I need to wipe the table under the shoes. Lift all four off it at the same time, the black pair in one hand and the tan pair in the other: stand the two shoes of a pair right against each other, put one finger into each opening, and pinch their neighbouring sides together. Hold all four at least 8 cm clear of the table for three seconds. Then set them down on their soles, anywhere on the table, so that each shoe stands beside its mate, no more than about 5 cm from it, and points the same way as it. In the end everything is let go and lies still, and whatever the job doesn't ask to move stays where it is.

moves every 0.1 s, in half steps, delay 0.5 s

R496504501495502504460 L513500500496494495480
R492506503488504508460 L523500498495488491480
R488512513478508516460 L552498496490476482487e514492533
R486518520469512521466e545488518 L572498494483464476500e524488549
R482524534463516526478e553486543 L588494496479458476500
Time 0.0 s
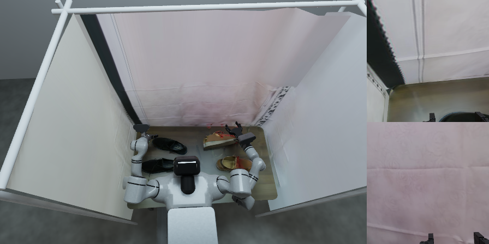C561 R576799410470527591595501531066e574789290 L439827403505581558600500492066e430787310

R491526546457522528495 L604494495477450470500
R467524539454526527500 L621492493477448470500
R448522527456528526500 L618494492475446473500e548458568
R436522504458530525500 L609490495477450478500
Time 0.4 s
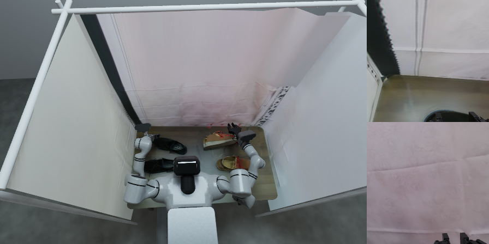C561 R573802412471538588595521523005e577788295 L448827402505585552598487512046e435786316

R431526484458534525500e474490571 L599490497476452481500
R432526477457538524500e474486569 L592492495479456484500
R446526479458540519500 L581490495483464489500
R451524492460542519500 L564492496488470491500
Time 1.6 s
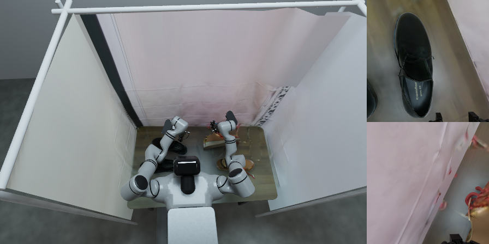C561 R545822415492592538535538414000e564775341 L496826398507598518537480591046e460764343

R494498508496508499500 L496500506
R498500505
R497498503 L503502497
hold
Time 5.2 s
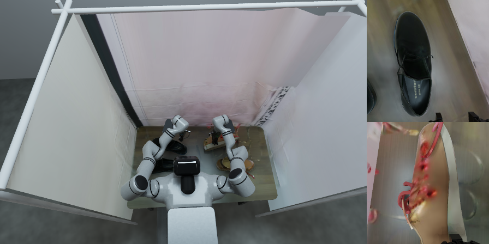C561 R552840392500600501516501401000e569771345 L496825398507598519537480591046e457761345

R478462487e505482515
R483474489e513482512
R492482496
R497490499
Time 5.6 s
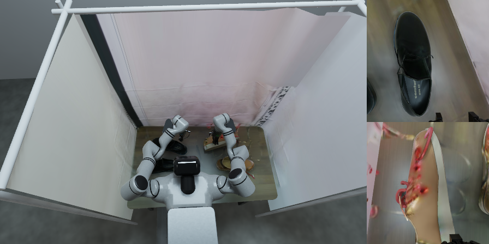C561 R549829389500600500516500401000e570769346 L496825398507598519537480591046e457761345

R497496499
hold
hold
R510504503
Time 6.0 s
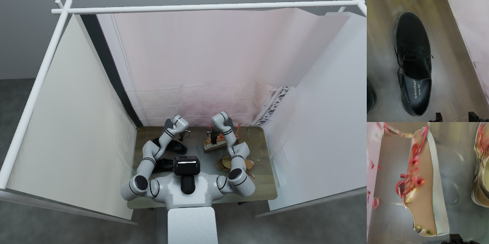C561 R546824387500600500516500401000e570767348 L496825398507598519537480591046e457761345

R518506509500496500500
R541516519500492500500
R556522527498490501500e548482498
R573526531497492499500e554476498
R581526537500490500500
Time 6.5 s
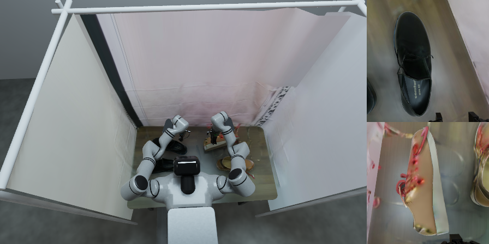C561 R546823387500600500517500401000e572766349 L496825398507598519537480591046e457761345

R568536531502492499500
R550544522500494500500
R527544511
R515540505
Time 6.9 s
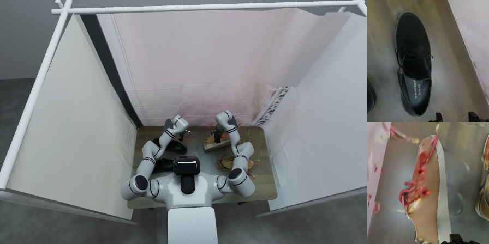C561 R556828391500600499525499403000e577764348 L496825398507598519537480591046e457761345

R505530502
R502522499
R500510500
R499506498
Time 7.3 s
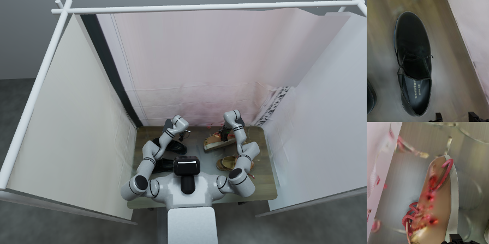C561 R567836396499600499530499405000e582763348 L496825398507598519537480591046e457761345

R502502499
hold
hold
hold
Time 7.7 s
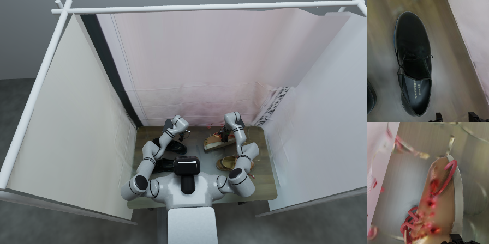C561 R568840397499600499530499405000e582764347 L496825398507598519537480591046e457761345

R501506502
R500510500
R500512500
R500514500
R500514500
R499514498
R499514498
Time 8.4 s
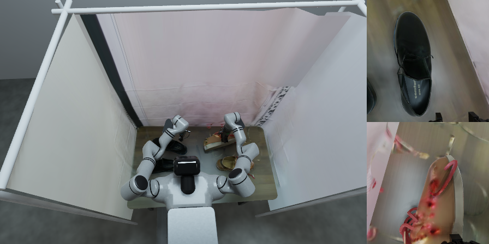C561 R568841397499600499530499405000e582764347 L496825398507598519537480591046e457761345

R500500500
R500500500500500500500
R500500500
hold
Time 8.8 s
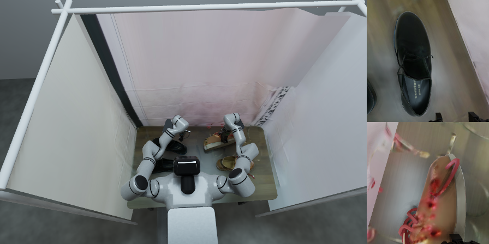C561 R568843397499600500530500405000e581764347 L496825398507598519537480591046e457761345

hold
hold
R503500490
R506504481
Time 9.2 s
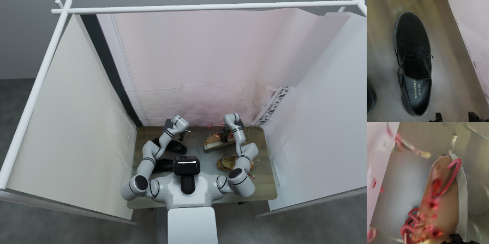C561 R568843397499600500530500405000e581764346 L496825398507598519537480591046e457761345

R507510483
R502512489
R503510490
R503506490
R505502483
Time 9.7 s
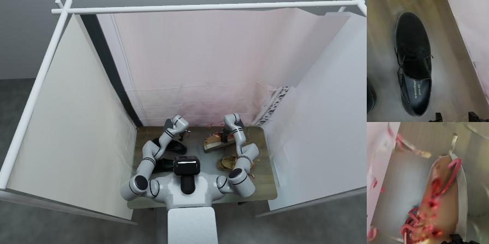C561 R568843397499600501531501405000e582765345 L496825398507598519537480591046e457761345

R506500476500502500500
R508502474503500501500
R508506476505500502500
R508510474
R508512474503500501500
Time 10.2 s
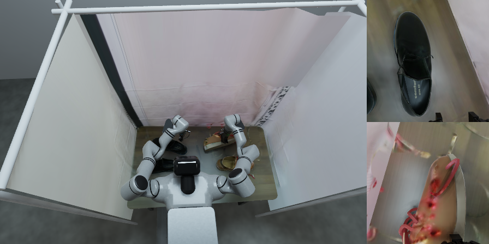C561 R568843396499600501531502405000e583767343 L496825398507598519537480591046e457761345

R509514471504500501500
R509514467503502501500
R511516464501502502500
R511514464501502502500
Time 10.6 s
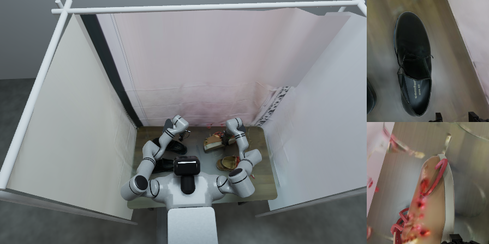C561 R569843392498600505531505405000e587770338 L496825398507598519537480591046e457761345

R511514464503502501500
R509514467503502501500
R508514474503500503500
R505514483505500502500
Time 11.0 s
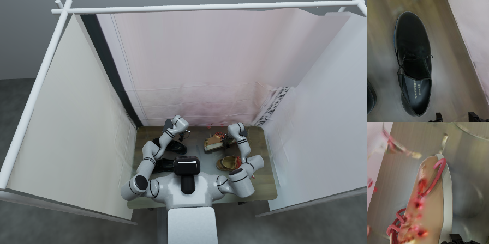C561 R571844388496599510531511406000e590773331 L496825398507598519537480591046e457761345

R504514486
R502516489503500501500
R503516490
R501516491503500501500
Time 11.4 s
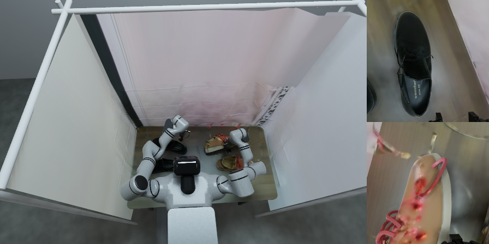C561 R573847382495599513530514406000e592777323 L496825398507598519537480591046e457761345

R500514494
R502514493
R501508497
R500506500
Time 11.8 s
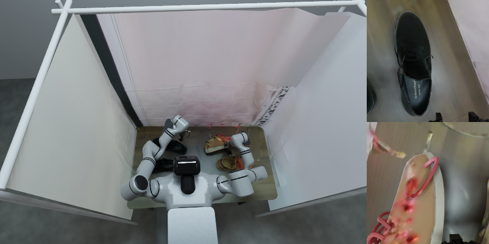C561 R573849380495599515530516406000e593778318 L496825398507598519537480591046e457761345

R498506501
R498508501
R500500500
R500500500
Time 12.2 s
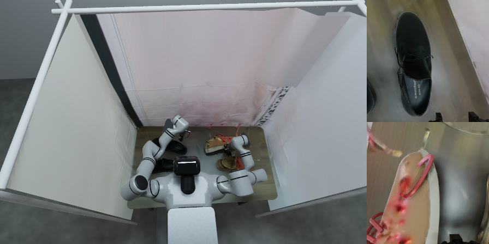C561 R574852379494599516530517406000e592779316 L496825398507598519537480591046e457761345

hold
hold
hold
hold
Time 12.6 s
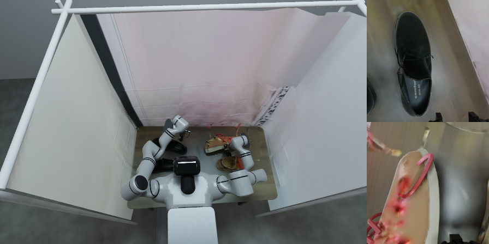C561 R573852379494599516530517406000e592779316 L496825398507598519537480591046e457761345

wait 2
R500486500
R500472500497500499500
R500442500495500498500
R500418500492500496500
R479412518490500495500
R452416532488500496500
R422434549490498497500
R413454554490500497500
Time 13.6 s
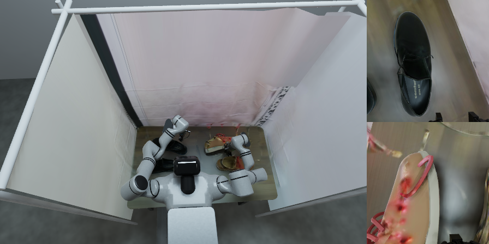C561 R573846379495599514529515406000e592777321 L496825398507598519537480591046e457761345

R419466548492500496500
R432472541494500496500
R454482527e466462542
R470486517497500499500e484468527
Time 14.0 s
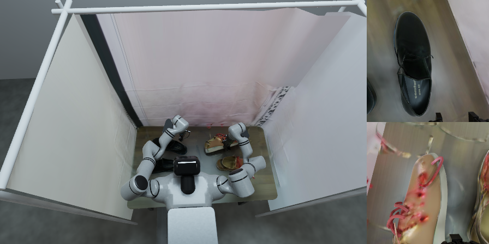C561 R562830386498600505528505404000e586769338 L496825398507598519537480591046e457761345

R490492508
R498496505
hold
hold
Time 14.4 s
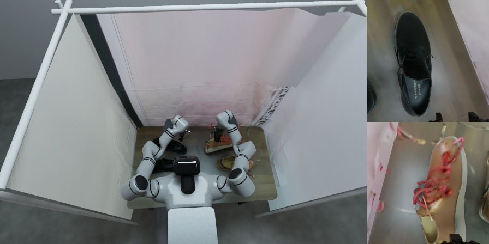C561 R551825392500600501527501404000e577762350 L496825398507598519537480591046e457761345

hold
hold
R500504511
R498508520
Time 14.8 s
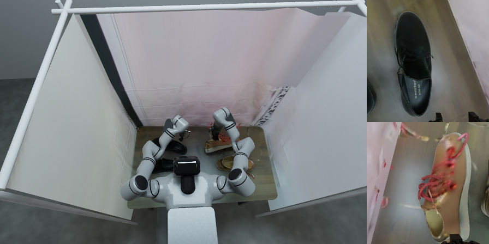C561 R550824394500600500527500404000e575759352 L496825398507598519537480591046e457761345

R500518542500498500500
R501528561500496500500
R499546551
R498564535
R498566511
R496554501
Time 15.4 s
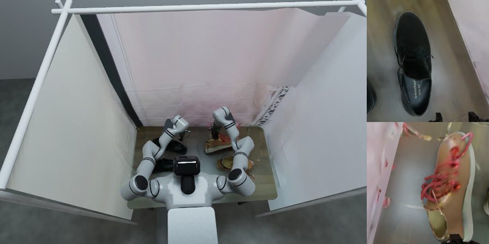C561 R549827398500600499528499404000e573758354 L496825398507598519537480591046e457761345

R499536496
R502524493
R506514487
R507510478
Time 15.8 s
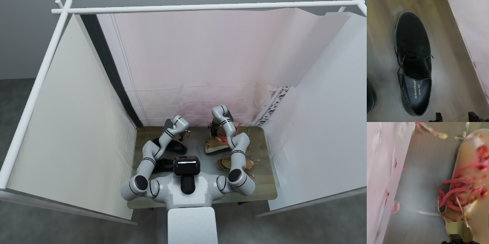C561 R550838406500600500528500404000e568756356 L496825398507598519537480591046e457761345

R512506462
R515504448
R519504440
R520504442
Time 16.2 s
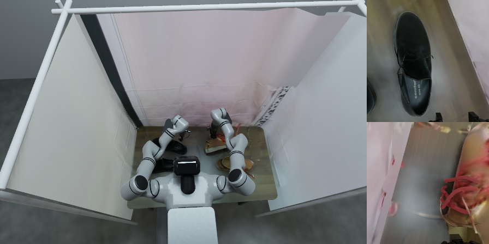C561 R549843405499600500529500404000e568759354 L496825398507598519537480591046e457761345

R520504442
R520502442
R515482459
R510462475
